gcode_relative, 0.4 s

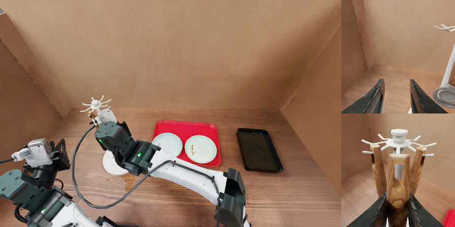R 296 254 373, 79 57 -23, 60 -80 4, 24. L 222 413 359, 97 24 -4, 24 -97 0, 33. Camera -54 8 808, 69 2 -72, 2 -100 -1

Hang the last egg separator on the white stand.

T1 G91 G1 X2.8 Y2.6 Z-1.3 A0.0 B0.0 C0.0 S20.8
T2 G91 G1 X0.0 Y0.0 Z0.0 A0.0 B0.0 C0.0 S33.2
